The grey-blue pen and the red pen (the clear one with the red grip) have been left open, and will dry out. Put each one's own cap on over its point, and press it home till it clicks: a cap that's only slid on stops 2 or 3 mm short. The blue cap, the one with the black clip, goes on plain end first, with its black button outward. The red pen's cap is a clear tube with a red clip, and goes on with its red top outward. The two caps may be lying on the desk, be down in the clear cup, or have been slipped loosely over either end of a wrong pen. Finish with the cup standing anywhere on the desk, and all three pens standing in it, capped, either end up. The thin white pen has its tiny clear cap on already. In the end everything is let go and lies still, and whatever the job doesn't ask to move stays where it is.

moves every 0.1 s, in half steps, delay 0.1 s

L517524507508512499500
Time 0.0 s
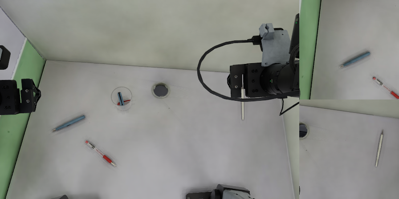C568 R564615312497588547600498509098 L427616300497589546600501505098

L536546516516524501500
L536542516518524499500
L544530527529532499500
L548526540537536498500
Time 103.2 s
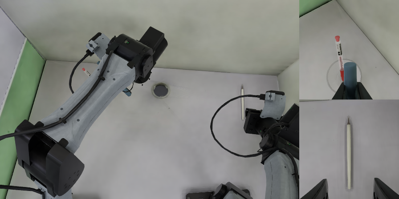C568 R590668310509571570599499488044 L468642333440568542559503580010

L436468530529480545491
L438464531531482546491
L439460529531482546491
L445460526532484544491
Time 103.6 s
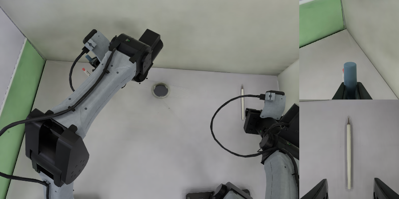C568 R590668310509571570599499488044 L459641338423549542550504586010

L452464523530484541491
L471478516522490530491
L487490508515496521491
L496500499508500511491
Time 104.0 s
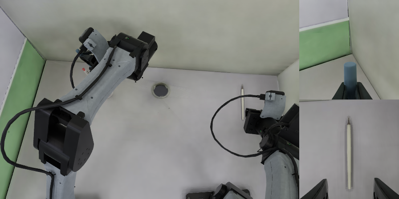C568 R590668310509571570599499488044 L453639341414531540543502590010

L501508496505500509491
L503520496503500507491
L507524497503502505491
L509538495
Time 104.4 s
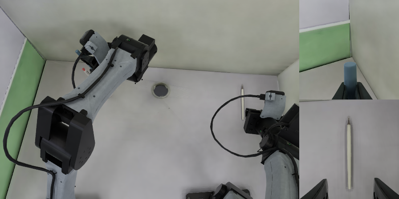C568 R590668310509571570599499488044 L452641341413528540542501591010

L511548494
L515562494
L521576495
L521570495
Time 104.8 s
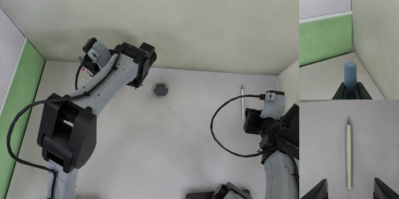C568 R590668310509571570599499488044 L452649340412527539542502591010

L519556497
L512528498
L509510497
L507502497504502503520
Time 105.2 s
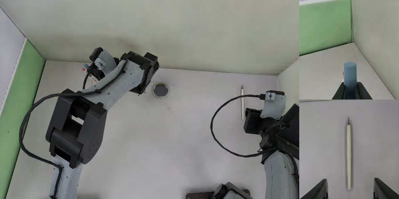C568 R590668310509571570599499488044 L454657340412527540542501591010

L507502497501502504520
L507502495499502504517
L507502495
L502476498497502504500
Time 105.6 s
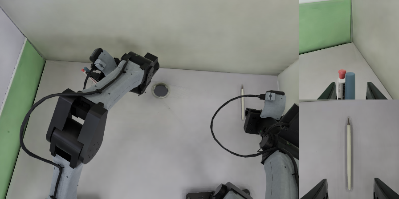C568 R590668310509571570599499488044 L454658340412526540541499591030

L494450501
L487426504
L485408508
L473412477
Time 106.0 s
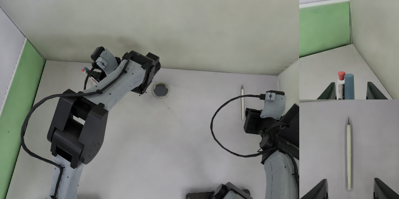C568 R590668310509571570599499488044 L455655340412526541543502590030

L460422447
L455440430
L455454426
L459464429
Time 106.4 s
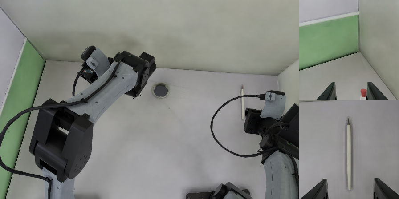C568 R590668310509571570599499488044 L451646333412525541543504590030

L462468433507500497500
L473470455509500495500
L479472464511500494500
L481476469509500495500
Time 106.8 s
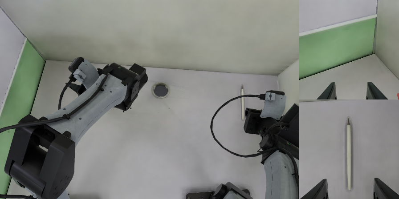C568 R590668310509571570599499488044 L445644323412525540543505590030

L481480467507500495500
L483476469509498495500
L486476475509498495500
L488480476507498497500
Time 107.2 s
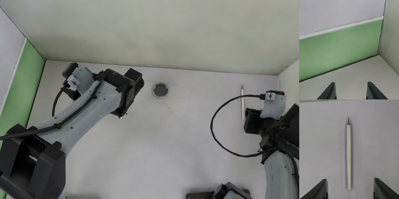C568 R590668310509571570599499488044 L443643318412525540543504590030

L486482475
L486480473
L488478476505500497500
L489478478505500497500
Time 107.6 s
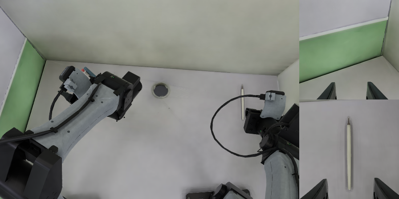C568 R590668310509571570599499488044 L441642316412525540542504591030

L492482485
L494484489
L495486491
L495486491
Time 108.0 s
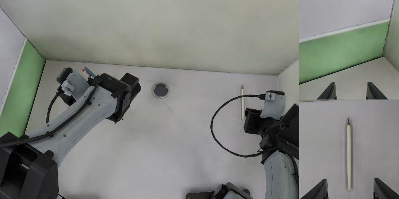C568 R590668310509571570599499488044 L441642315412525540542503591030

L495486491
L495486491
L497486493
L499492496
hold
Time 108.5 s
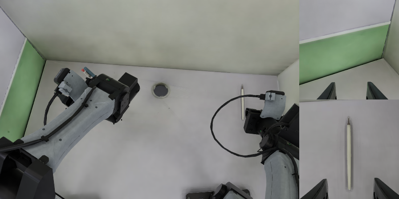C568 R590668310509571570599499488044 L440640314412525541542501591030

hold
hold
R500522510 L488494474
R501542520 L476486448
R500548524 L473482441
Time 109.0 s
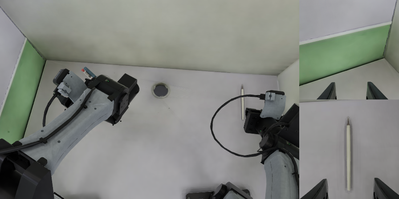C568 R590669311509571570599499488044 L439640312412525541542502591030

R503548529 L470474436
R508540538507504495500 L468478434
R510534536507504495500 L471484441
R511534532507504495500 L482490463
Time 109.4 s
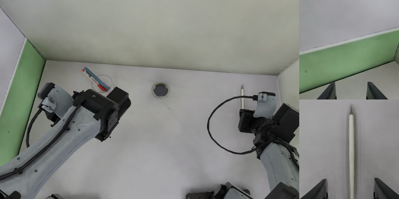C568 R589680313507573568599501489044 L434635301412525541543501590030

R513532530507506495500 L494498485
R510532524507504495500 L501504496
R508532515505504495500 L500506498
R508518511507504495500 L500506500
